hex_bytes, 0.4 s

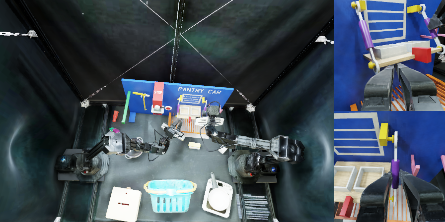R 267 996 499, -4 45 89, 100 4 2, 10. L 137 1057 475, 55 -20 81, 83 -1 -56, 0. Camera 1244, 4 89 45, 100 -5 0

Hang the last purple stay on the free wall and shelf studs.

804799800800800800FFF80B7F780C8068057F0FFF
